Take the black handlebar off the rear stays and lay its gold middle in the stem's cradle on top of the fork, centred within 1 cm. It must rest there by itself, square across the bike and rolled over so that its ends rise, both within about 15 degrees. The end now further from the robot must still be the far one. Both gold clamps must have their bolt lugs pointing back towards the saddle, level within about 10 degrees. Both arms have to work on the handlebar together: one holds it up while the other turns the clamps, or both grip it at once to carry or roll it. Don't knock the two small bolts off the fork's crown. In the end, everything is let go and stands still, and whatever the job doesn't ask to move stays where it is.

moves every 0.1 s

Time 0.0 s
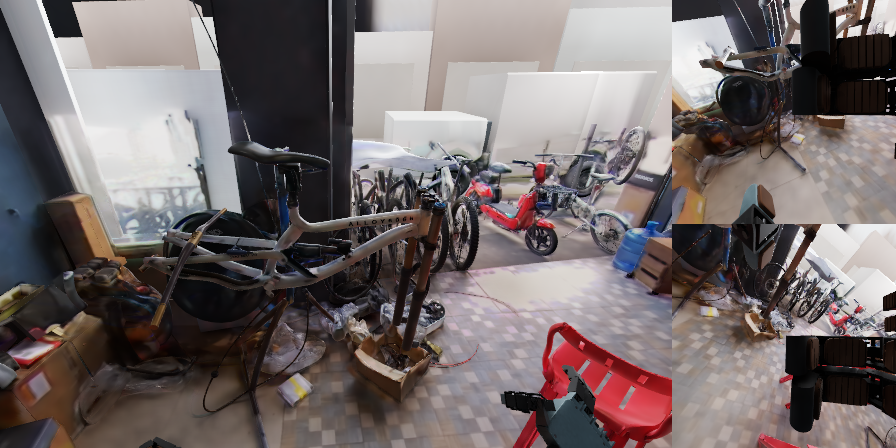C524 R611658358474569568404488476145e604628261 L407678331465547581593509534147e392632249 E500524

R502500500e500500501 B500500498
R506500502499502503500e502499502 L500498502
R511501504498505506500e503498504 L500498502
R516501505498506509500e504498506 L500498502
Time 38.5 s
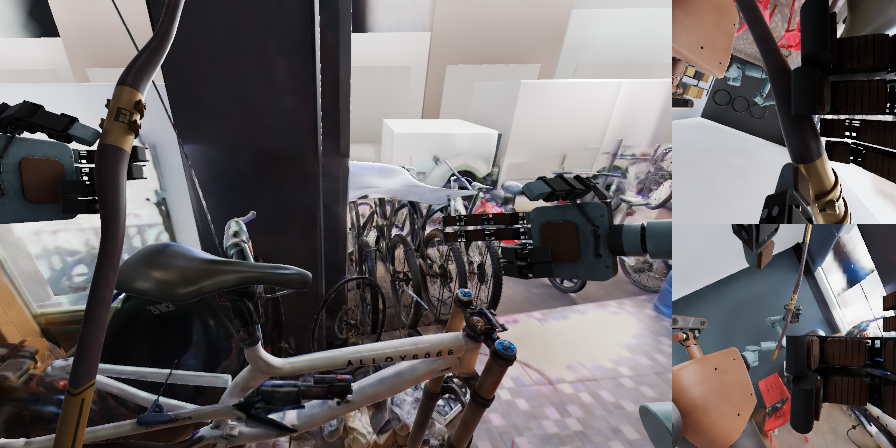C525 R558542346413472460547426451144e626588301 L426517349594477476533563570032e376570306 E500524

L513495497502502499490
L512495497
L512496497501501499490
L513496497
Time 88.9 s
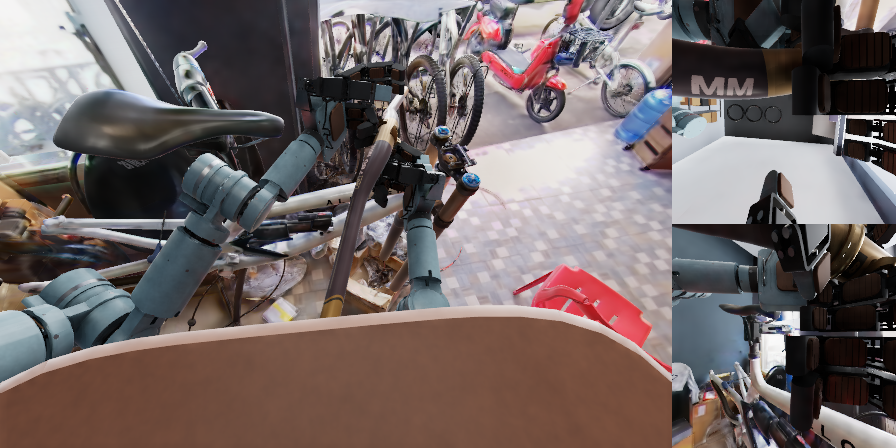C556 R515593350403482517492459409000e585621261 L520565357590478462543534584082e427600273 E495555

hold
hold
hold
hold
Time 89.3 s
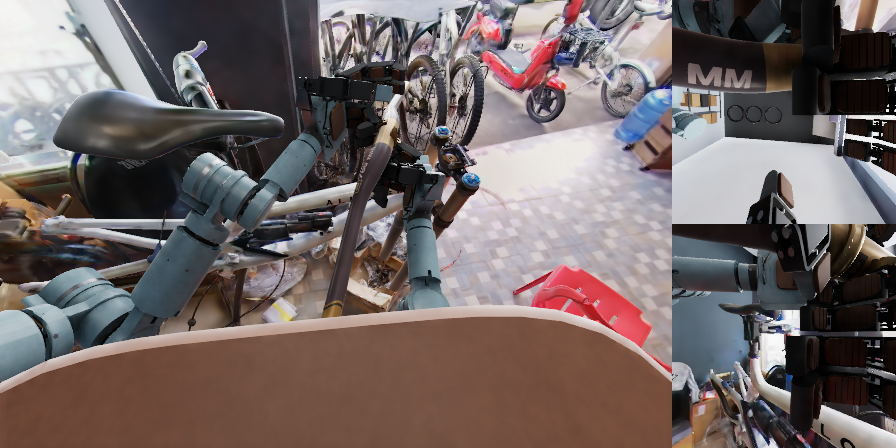C556 R515594351403483517491459409000e585621261 L520565357590478462543533584082e427600273 E495555

hold
hold
R498500501
R497500501500502500500
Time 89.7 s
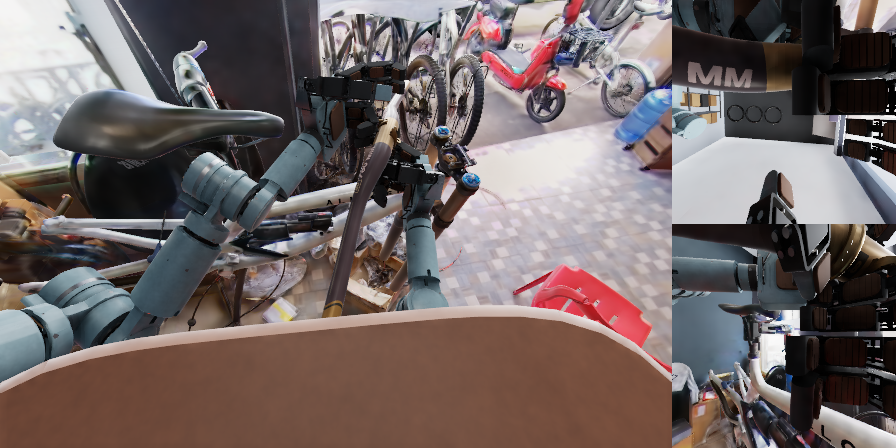C556 R514594351403482518491459409000e585621261 L520565357590479462543533584082e427600273 E495555

R498500501
R498499501500501500500
R498499501500502500500
R498499501
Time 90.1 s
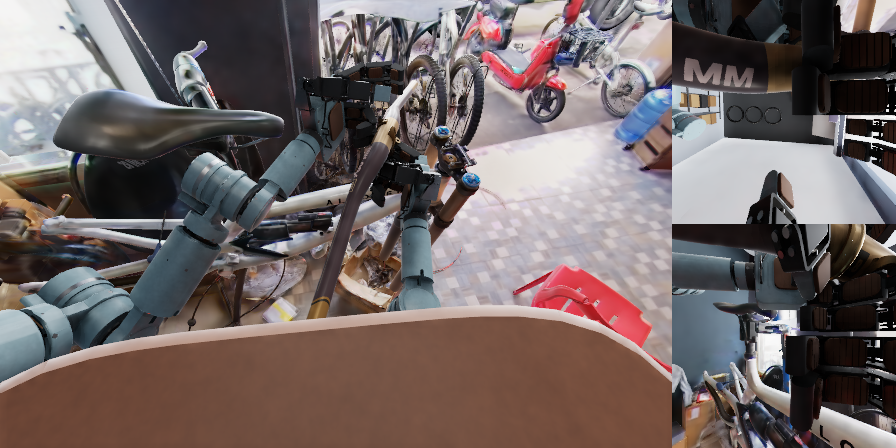C556 R514594351404482521488459409000e582621261 L520565357590479463543533584082e427600273 E495555

R498500500
R498500500501501500500
R498500501500502500500
R498500501500502500500
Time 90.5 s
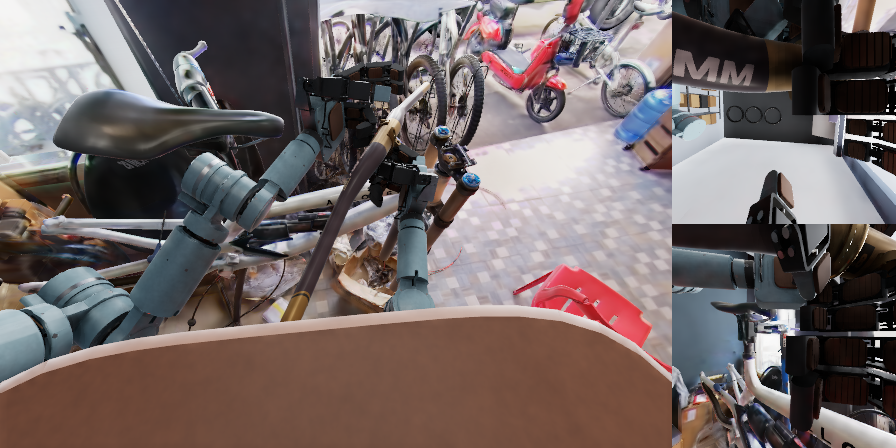C556 R513594352404482522486460410000e580620262 L520565357590479463543533584082e427600273 E495555

R498499500
R498499501500501500500
R498499501
R497500501500502500500
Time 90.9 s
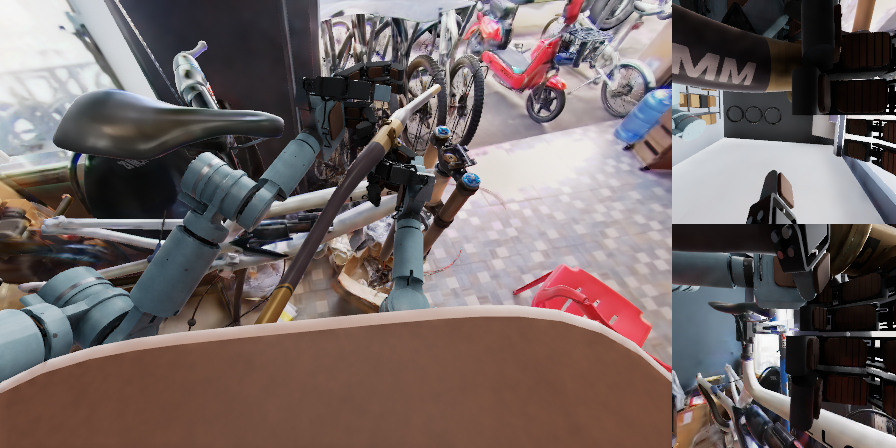C556 R512594352405481524485460410000e579620262 L520565357590479463543533584082e427600274 E495555

hold
hold
hold
hold
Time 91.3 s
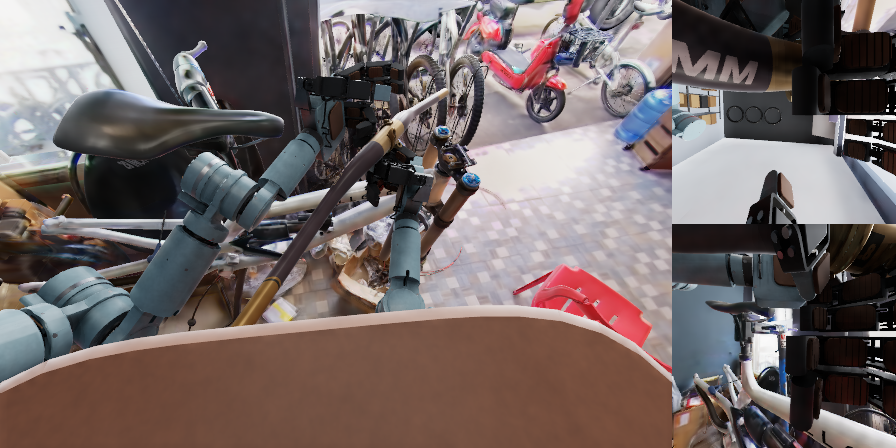C556 R512594352405481525484460410000e578619262 L520565357590479463543533584082e427600274 E495555

hold
L500500501
L499500501
L498500501
L498500502
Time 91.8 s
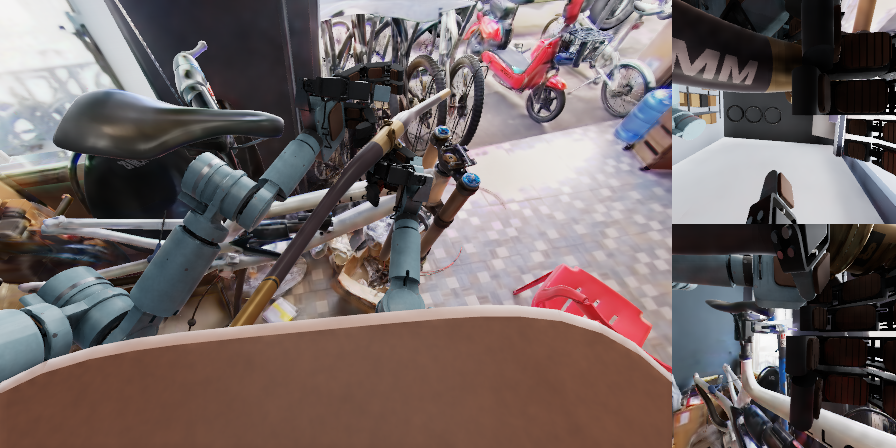C556 R512594352405482525484460410000e578619262 L520565357590479463543534584082e426600274 E495555

L498499502
L497499501
hold
hold
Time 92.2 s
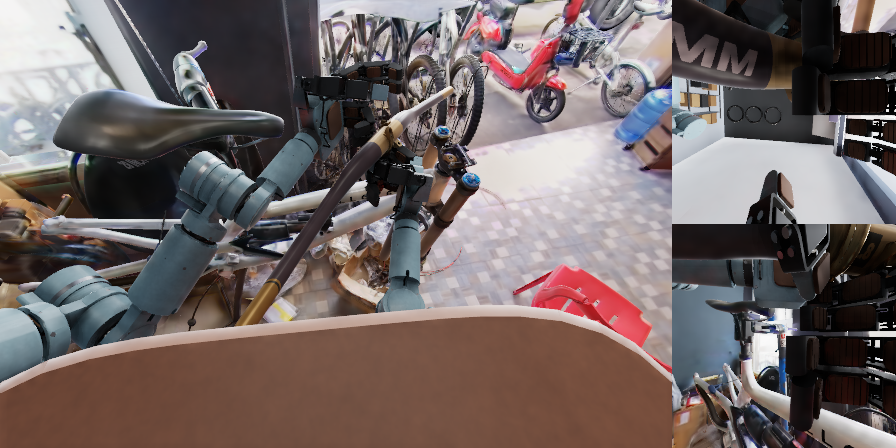C556 R512594352405482525484460410000e578619262 L519565358590479462543534584082e426600274 E495555

hold
hold
L498500496500500500540
L495500492500500500540
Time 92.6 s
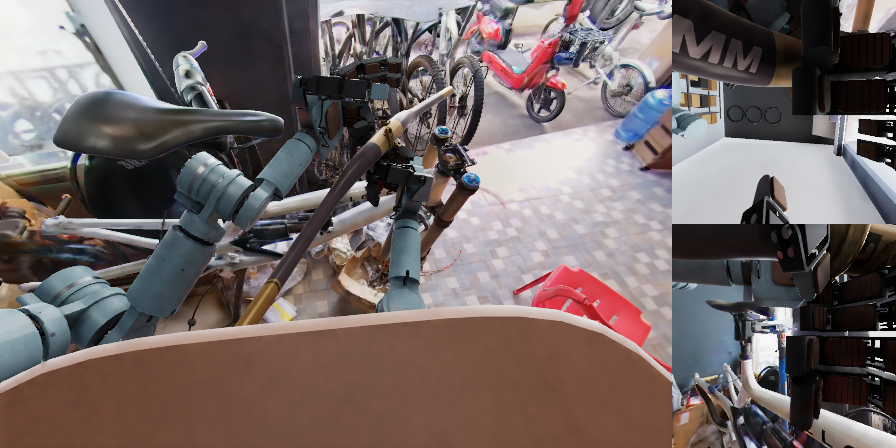C556 R512594352405482525484460410000e578619262 L518564357590479462543533584112e425600274 E495555

L493500490500500500537
L493500489500500500524
L496500493500500500509
L496500493
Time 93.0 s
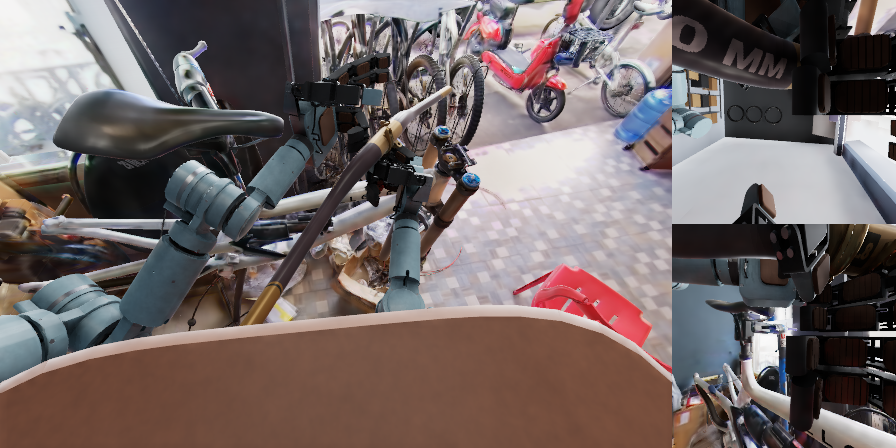C556 R512594352405482525484460410000e578619262 L516564353590479463543533584142e423603272 E495555

L494499491
L496499494
L497500494
L495500492
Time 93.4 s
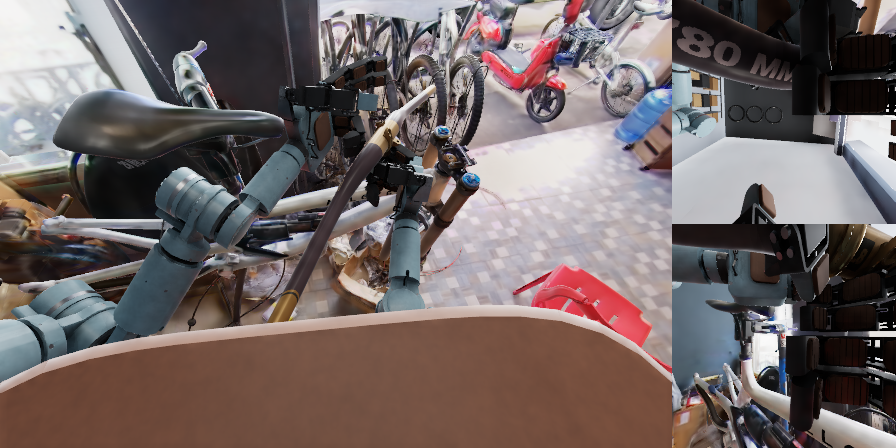C556 R512594352405482525484460410000e578619262 L514564350590478462543533584142e421605271 E495555

L495500493
L496500494
L496501494
L496501494
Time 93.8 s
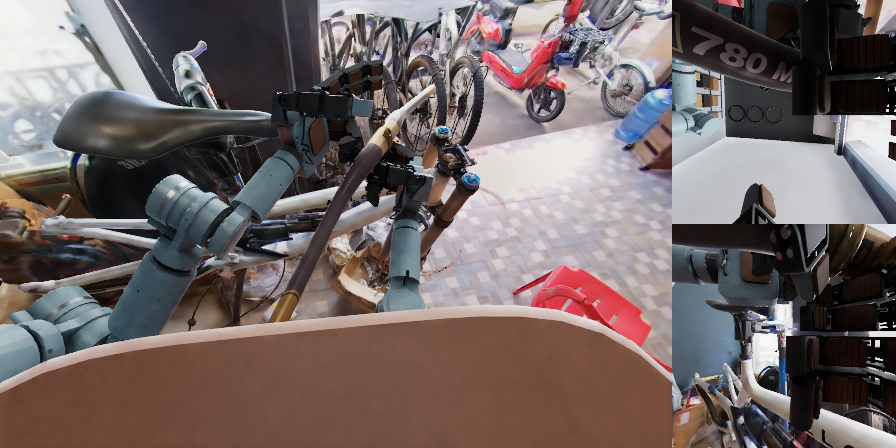C556 R512594352405482525484460410000e578619262 L512564347590479463543533584142e419607269 E495555

L496500495
L497500495
L497501496
L497501496
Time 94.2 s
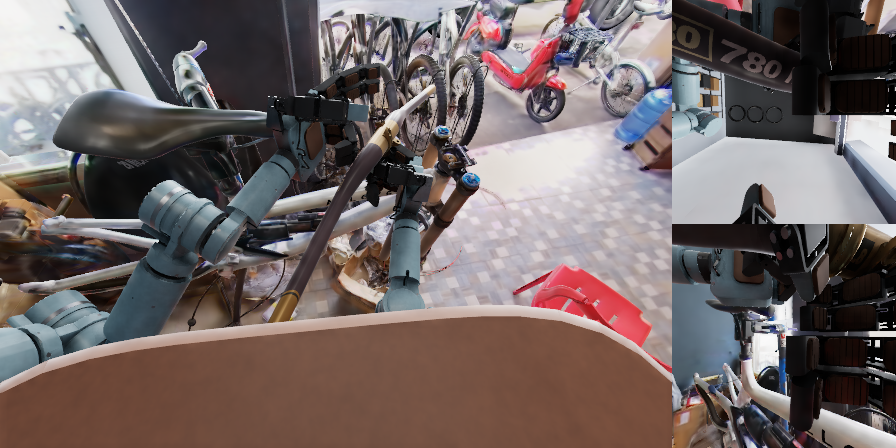C556 R512594352405482525484460410000e578619262 L511565345590479463543533584142e418608268 E495555

L497500496
L498500497
L498500497
L499500498
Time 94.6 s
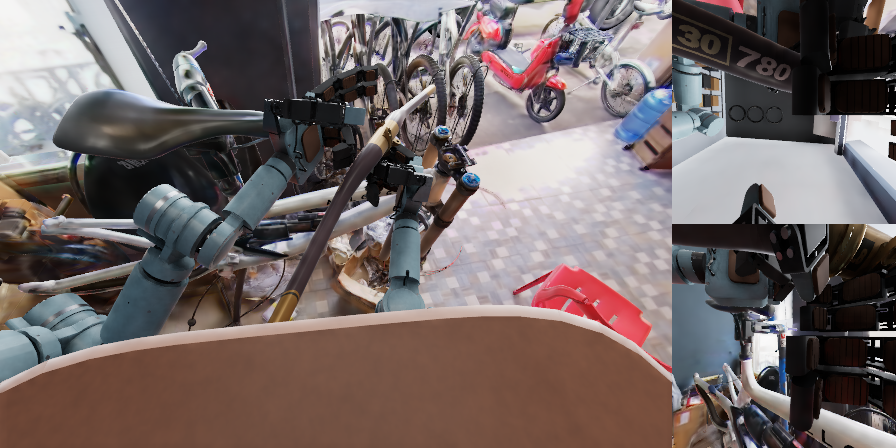C556 R512594352405482525484460410000e578619262 L510565343590479463543533584142e417609267 E495555

L499501498
L498500498
L498500498
L499500498
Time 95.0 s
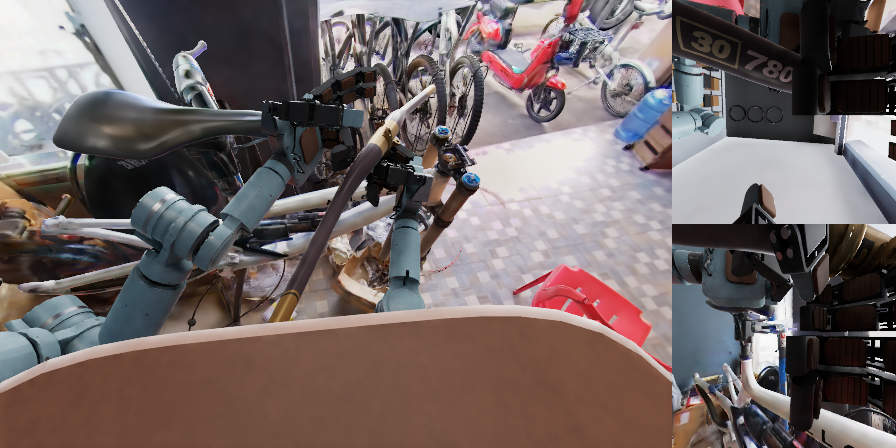C556 R512594352405482525484460410000e578619262 L509565342590478463543533584142e416610266 E495555

L499500498
L499500498
L499500498
L499500498
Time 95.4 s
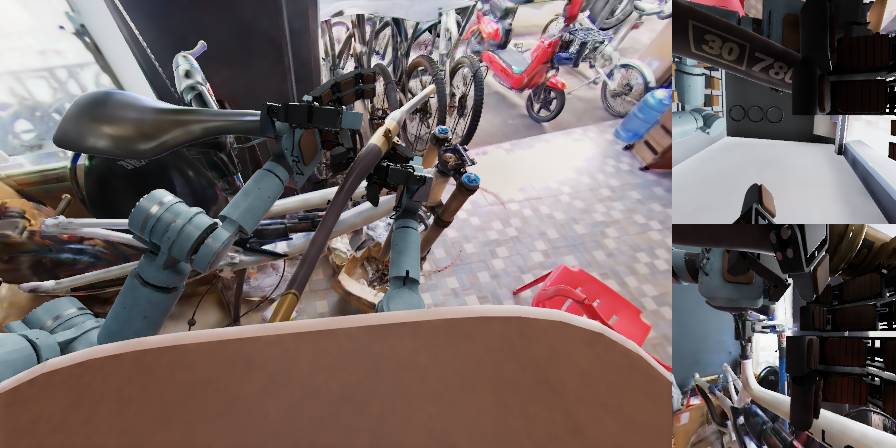C556 R512594352405482525484460410000e578619262 L509565341590478462543533584142e416610266 E495555

L498501498
L498501499
L499500499
L499500498
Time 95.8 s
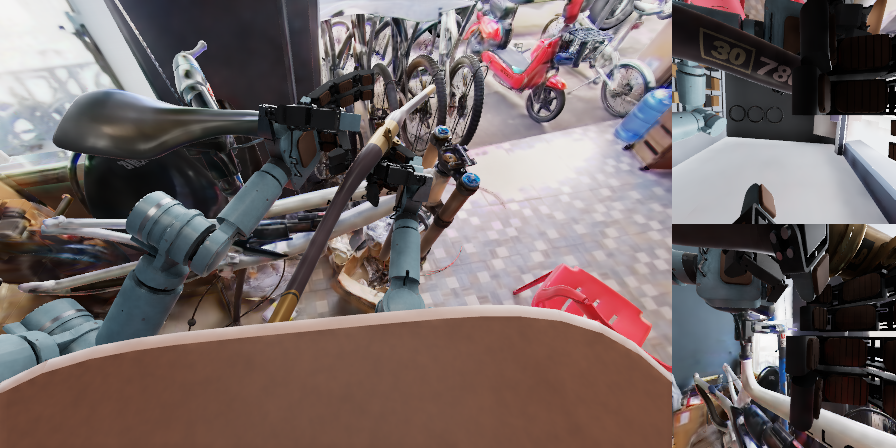C556 R512594352405482525484460410000e578619262 L508565341590478463543533584142e415611265 E495555

hold
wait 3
L499500501
L498499501
hold
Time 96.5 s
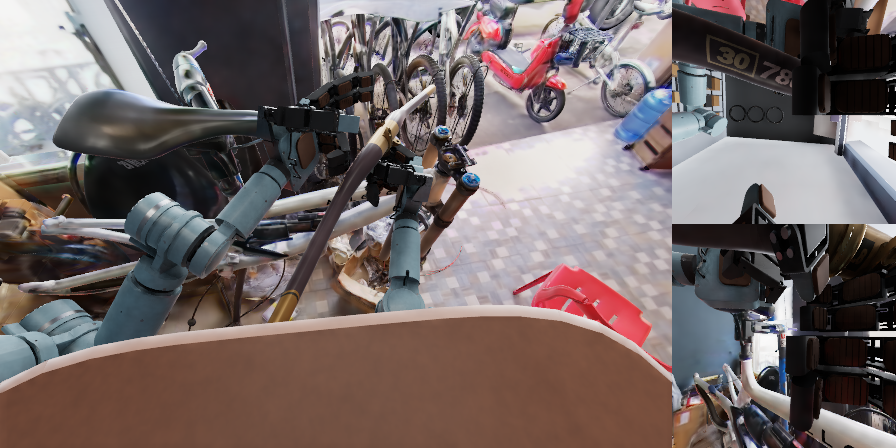C556 R512594352405482525484460410000e578619262 L508566341590478463543534584142e415611265 E495555

L498500501
L498500501
hold
hold
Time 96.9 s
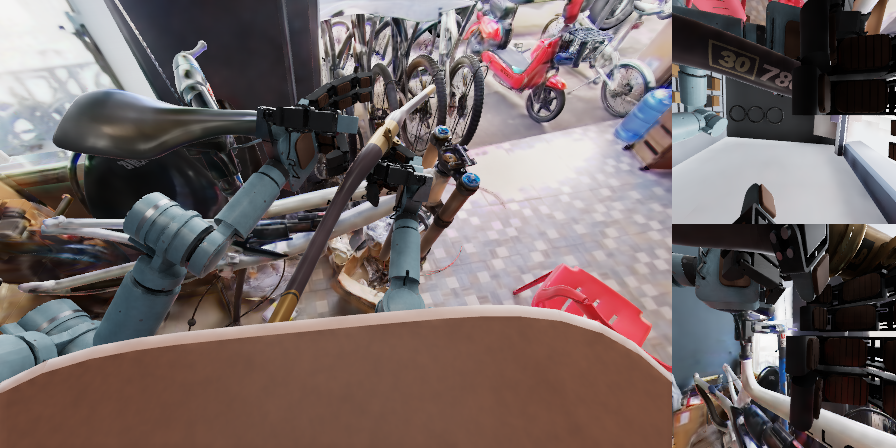C556 R512594352405482525484460410000e578619262 L507566341590479462543534584142e414611266 E495555

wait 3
L497502501496498504500
L494504501492496508500
L494504500490496509500
L495504499490496509500
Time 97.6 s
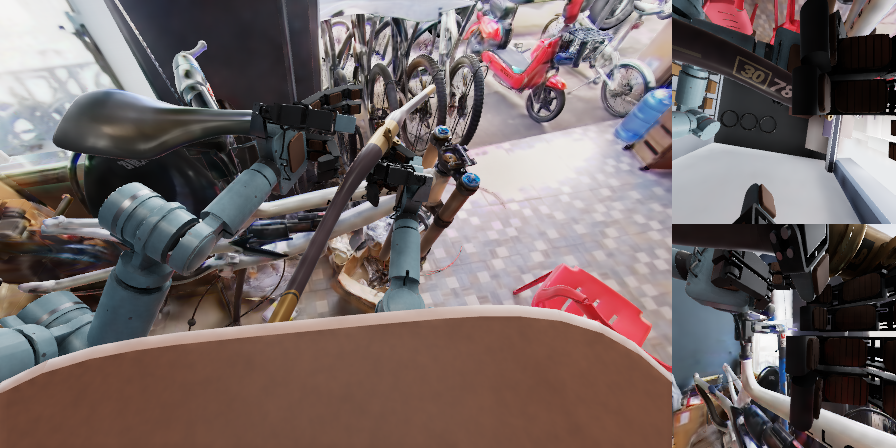C556 R512594352405482525484460410000e578619262 L505569341594486470533549581142e416608268 E495555

L496503498491496508500
L496504498490496508500
L496504498490497508500
L497504498490498507500
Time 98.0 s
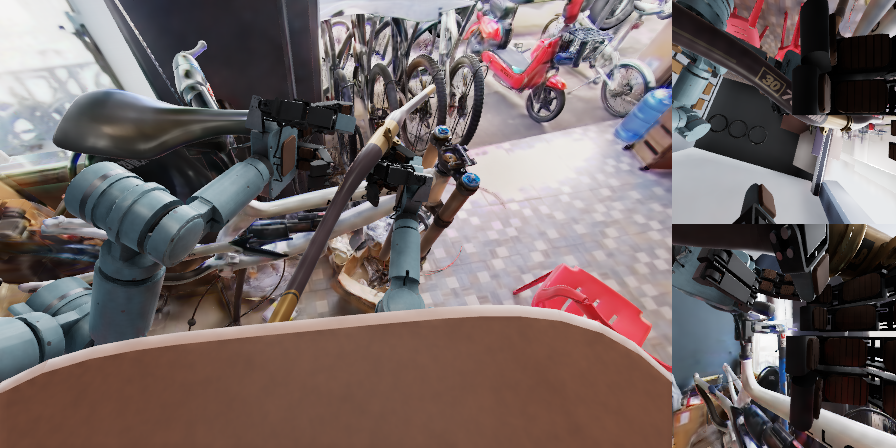C556 R512594352405482525484460410000e578619262 L503572340597494477521565573142e421604272 E495555

L497505498490499507500
L498506497490499508500
L498505496490500508500
L498505495490501508500
